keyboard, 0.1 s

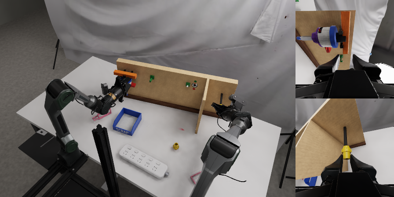R 363 842 766, -12 61 78, 82 50 -27, 22. L -107 791 924, 54 -1 84, 0 -100 -1, 39. Camera 1018, 0 70 71, 100 0 0

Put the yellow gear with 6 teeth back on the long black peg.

R> d1 w6 x22
